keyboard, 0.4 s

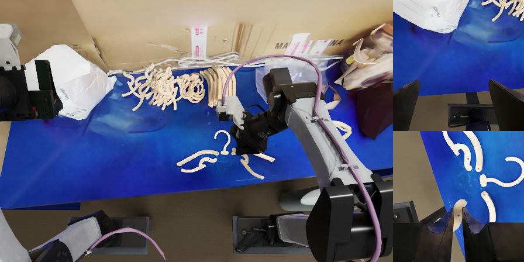R 111 702 156, -63 76 -17, 21 37 90, 10. L -321 504 207, -1 83 55, 100 1 1, 87. Camera 811, 0 96 28, 100 0 0

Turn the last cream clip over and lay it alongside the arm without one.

R> d9 f40 s7 i15 q29 l1 x10 L> a21 f2 w4 k2 l1
